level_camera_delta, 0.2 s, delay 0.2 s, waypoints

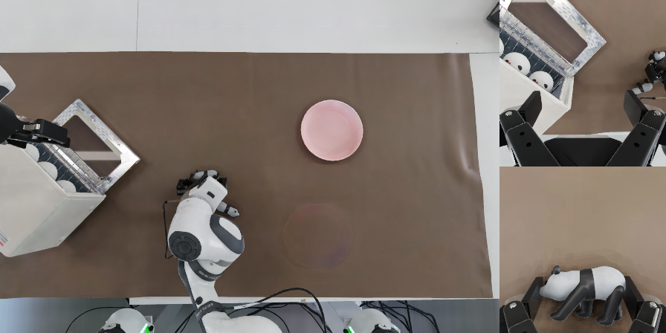R -144 868 63, -3 87 49, 100 2 3, 80. L -421 554 107, 2 100 -9, 100 -2 0, 88. Camera 879, 0 99 11, 100 0 0

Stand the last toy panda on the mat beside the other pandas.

R499506502498500498460 L500500500500500500501
